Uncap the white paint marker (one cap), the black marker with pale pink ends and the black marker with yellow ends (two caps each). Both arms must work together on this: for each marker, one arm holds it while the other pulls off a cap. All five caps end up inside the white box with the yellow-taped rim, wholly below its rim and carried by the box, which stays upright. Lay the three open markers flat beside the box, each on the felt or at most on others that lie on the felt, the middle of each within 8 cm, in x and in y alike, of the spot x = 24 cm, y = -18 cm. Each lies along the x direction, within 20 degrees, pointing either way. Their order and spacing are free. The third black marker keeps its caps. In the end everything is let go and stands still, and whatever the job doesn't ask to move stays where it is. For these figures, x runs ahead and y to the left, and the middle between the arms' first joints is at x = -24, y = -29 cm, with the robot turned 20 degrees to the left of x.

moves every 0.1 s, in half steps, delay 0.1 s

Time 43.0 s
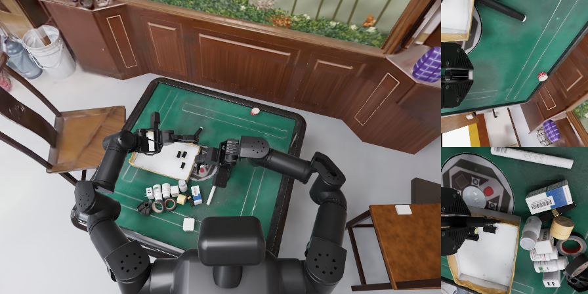C561 R484770383452584527413450502016e595712330 L481766409580553527559424474015e410720316

R522506501499502496490 L475516504504500511490
R522508499497504493490 L477516503502500510490
R522508499497504493490 L477516503502500512490
R522506501499502496490 L475516502502500512490
R524506504497502495490 L476516500502500512490
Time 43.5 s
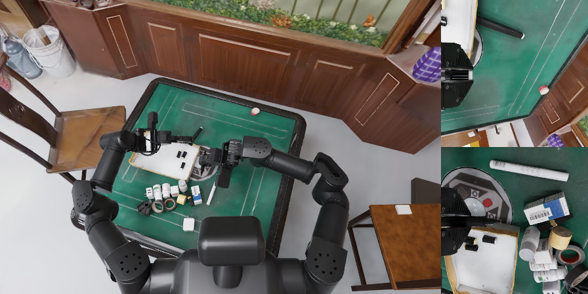C561 R489771382456586526411454505016e597712330 L475770410574560529567431472015e408719315

R524506502497502493490 L476516500502500510490
R524506504499504494490 L476516498502500510490
R522508501497504493490 L476516498502498510490
R522508501497504495490 L476518500502498512490
R524508504497504495490 L476520498502500510490
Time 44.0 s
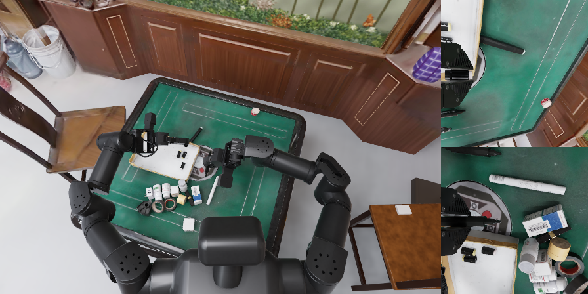C561 R494773381461589524409458508016e598711329 L469774410568567531574439471015e406718314

R524508502497504493490 L476518498502500510490
R522510501497502493490 L476518498502500510490
R522508503497502493490 L476518496502500510490
R526508504497504493490 L476518496502500510490
R524508504499504496490 L476520496502500510490
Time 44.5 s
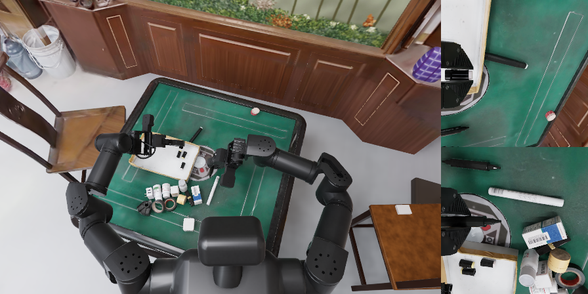C561 R499776381466591522408463511016e599711329 L463778410561572533579446470015e404718312

R522510503499504496490 L478520497501500510490
R522510501497504493490 L476522496501500510490
R524510502497504493490 L476520496503500509490
R524510504497504493490 L476518496503498509490
R524510504497504493490 L479522495501498510490
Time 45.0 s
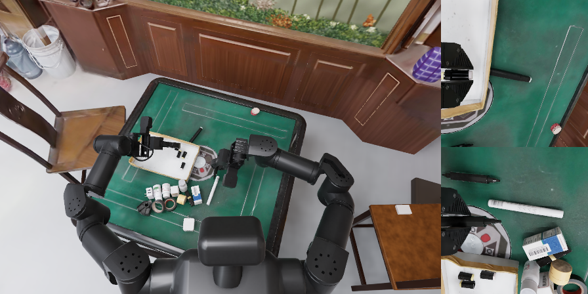C561 R504778380471593520406468514016e600711328 L457783410555576535583454469015e403718311

R522510503497504493490 L481520495501500508490
R523510506497504493490 L478520497501500508490
R523510506497504493490 L479522495501500508490
R524510504497504493490 L481524495503500509490
R522510503497502493490 L482528495501500506490
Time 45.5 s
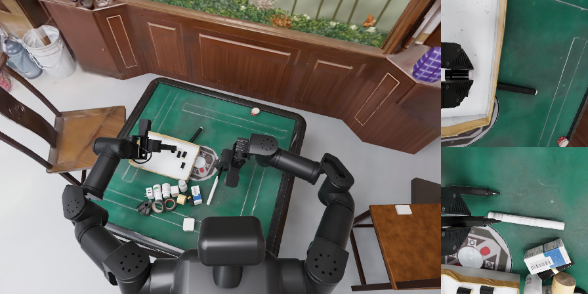C561 R509781380476595518405473517016e601710328 L452787409549579536586460469015e401719309

R522510503497502493490 L484528496499500506490
R522510503497504493490 L490518497499500504515
R522510503497504495490 L498506498500500500515
R521512505497504495490 L503494494498502498513
R524512504497504493490 L506484489499504496506
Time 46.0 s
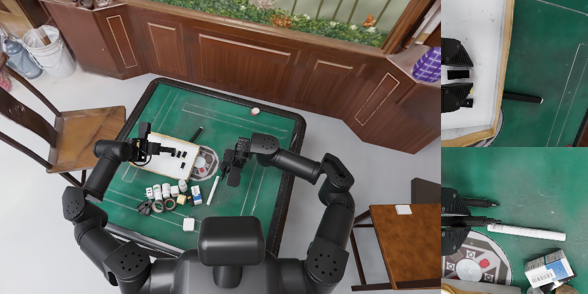C561 R513783380481597515404478519016e601710328 L450791408547580536587463469026e401719308

R522512501497502493490 L510480485497506491500
R520512503497502493490 L513484482498506490500
R522512503497504493490 L511488483497506491511
R520512503497504493490 L513490480496506489510
R520512503497504493490 L513490480496506489508
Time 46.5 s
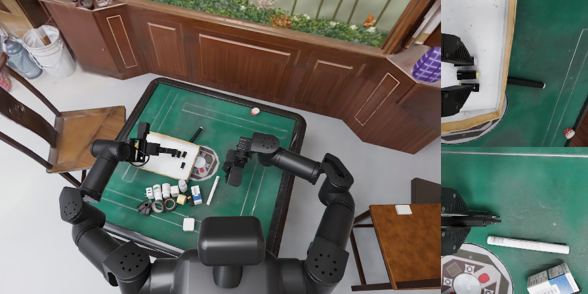C561 R518787380486598513404484522016e601711328 L454787404556577532582455466034e400718307

R520514503497504493490 L511492479496508489500
R520514503497504493490 L513494478496508489500
R520514503497504493490 L511494479495506491500
R520514503495502493490 L511494479495506491500
R520514503495502493490 L513494478496508489500
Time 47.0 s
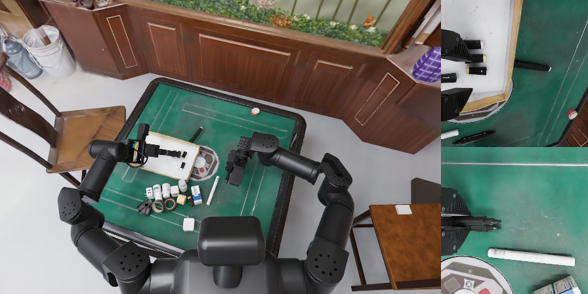C561 R522790380492599510404490524016e600711328 L458784399565572525575445462039e399718307

R519514505497504493490 L511494477496508489500
R518514503497504495490 L511494479496506489500
R518514503497502495490 L511494481496506489500
R518516501497502493490 L511496479496508489500
R516516500497502493490 L511496479496508489500
